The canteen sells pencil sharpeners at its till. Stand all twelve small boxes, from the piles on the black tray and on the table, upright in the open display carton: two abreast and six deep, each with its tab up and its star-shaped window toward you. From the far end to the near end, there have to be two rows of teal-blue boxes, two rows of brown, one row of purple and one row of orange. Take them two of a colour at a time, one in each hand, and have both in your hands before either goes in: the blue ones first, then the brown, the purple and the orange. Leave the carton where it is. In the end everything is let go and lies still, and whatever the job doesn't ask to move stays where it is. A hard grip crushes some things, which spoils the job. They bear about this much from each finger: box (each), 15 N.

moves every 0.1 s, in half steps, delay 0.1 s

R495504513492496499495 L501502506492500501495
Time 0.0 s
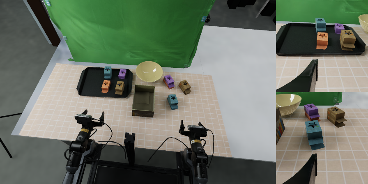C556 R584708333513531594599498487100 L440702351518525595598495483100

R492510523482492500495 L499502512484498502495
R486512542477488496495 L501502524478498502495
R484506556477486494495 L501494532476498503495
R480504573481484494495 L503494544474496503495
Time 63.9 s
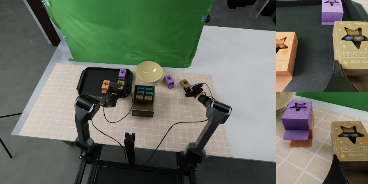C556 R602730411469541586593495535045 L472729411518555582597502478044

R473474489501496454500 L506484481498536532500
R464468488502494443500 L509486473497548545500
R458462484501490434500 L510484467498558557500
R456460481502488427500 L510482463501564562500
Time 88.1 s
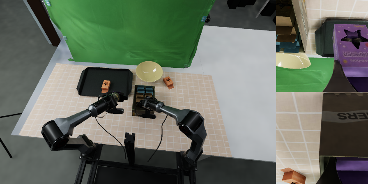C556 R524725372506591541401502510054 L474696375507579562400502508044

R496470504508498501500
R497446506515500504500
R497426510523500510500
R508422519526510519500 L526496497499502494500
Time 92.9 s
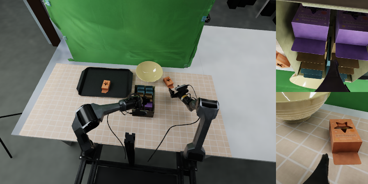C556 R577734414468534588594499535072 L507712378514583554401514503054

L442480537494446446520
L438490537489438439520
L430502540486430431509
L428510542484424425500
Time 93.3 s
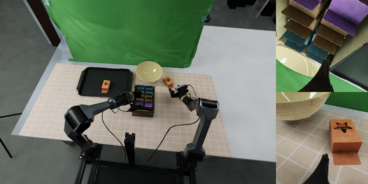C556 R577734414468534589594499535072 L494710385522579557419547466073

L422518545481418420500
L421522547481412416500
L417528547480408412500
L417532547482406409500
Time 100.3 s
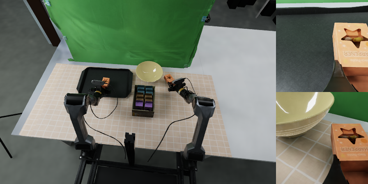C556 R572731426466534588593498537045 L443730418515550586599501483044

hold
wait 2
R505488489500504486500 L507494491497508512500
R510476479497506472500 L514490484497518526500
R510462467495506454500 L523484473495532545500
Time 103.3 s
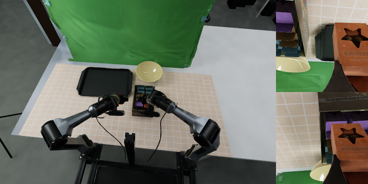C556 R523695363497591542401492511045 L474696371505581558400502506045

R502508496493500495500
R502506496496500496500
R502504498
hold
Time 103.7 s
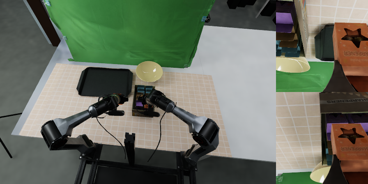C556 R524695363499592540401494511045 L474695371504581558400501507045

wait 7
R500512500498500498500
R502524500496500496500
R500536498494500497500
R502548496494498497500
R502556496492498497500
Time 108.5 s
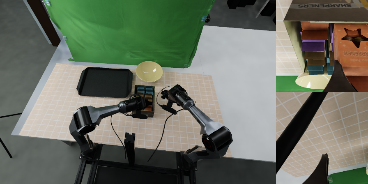C556 R559696366513593535412495547073 L508705366504588548401498511045

R502500496 L500570500
L502568504
L503566508
L503558512498498498500
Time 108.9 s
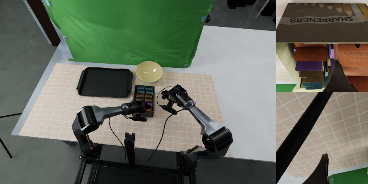C556 R559696365514593534412495548073 L508716366503588548401497512045

L502552514
L500540514
L499534512500498496500
L499526506
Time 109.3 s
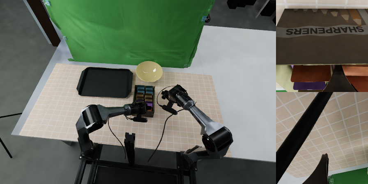C556 R559696365514593534412495548073 L509722368503588547401497511045

L496520504498498496500
L496514502
L494510503
L496508500498500498514
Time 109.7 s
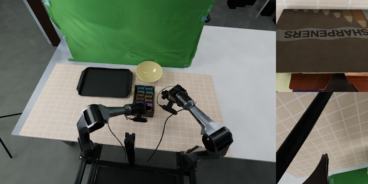C556 R559696365514593534412495548073 L509724368503588547401498511048

L496506500498500498509
L496506498
L496506498
L496506498
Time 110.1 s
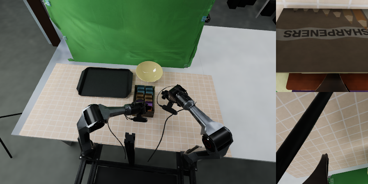C556 R559696365514593534412495548073 L509724369504588547401498511054

L498504498
L496504498
L498504498
hold
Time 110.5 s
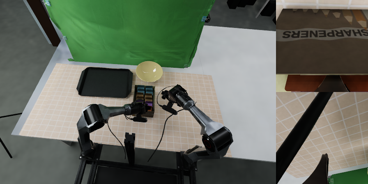C556 R559696365514593534412495548073 L509725369504588547401498511054

hold
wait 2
L500486500
L500472500502500498500
L498448500504498498500
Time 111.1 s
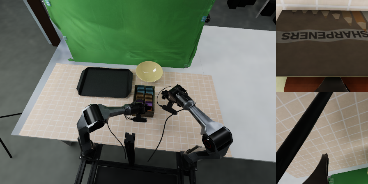C556 R559696365514593534412495548073 L509724368505588546401499512054

L498426504505498493500
L471418511504488496500
L444418518502480500500
L408426526500470502500
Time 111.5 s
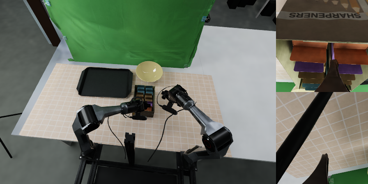C556 R559696365514593534412495548073 L504711371504587549400502505054

L389430530498462504500
L376440530498458504519
L368448527496456504520
L376456524496458504510
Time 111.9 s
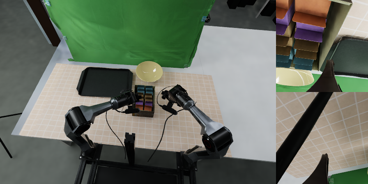C556 R559696365514593534412495548073 L484701377493587548402502482073

L383466517496460504500
L424480506496474504500
L462490500496488504500
L485498496
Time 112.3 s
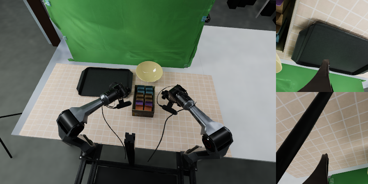C556 R559696365514593534412495548073 L473698379486588546405501469073

L493498495
L495498494
L495498494
L496498496
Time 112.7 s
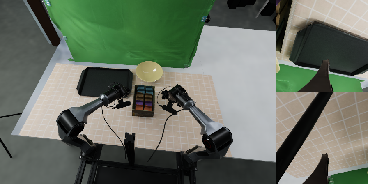C556 R559696365514593534412495548073 L472698379485588545405500469073

L498498498
hold
hold
hold
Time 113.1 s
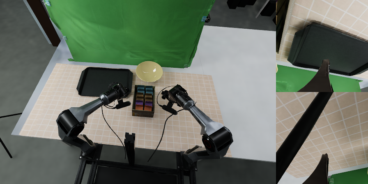C556 R559696365514593534412495548073 L472698378484588545405499468073

hold
hold
hold
hold
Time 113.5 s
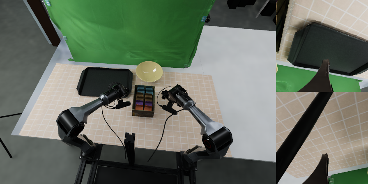C556 R559696365514593534412495548073 L472698378484588545405499468073

hold
hold
hold
hold
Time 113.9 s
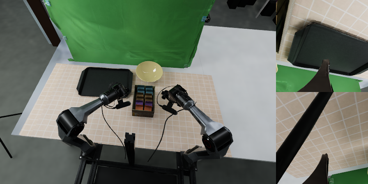C556 R559696365514593534412495548073 L472698378484588545405499468073

hold
hold
hold
hold
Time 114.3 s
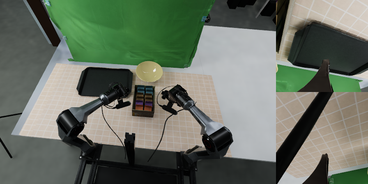C556 R559696365514593534412495548073 L472698378484588545405499468073

done
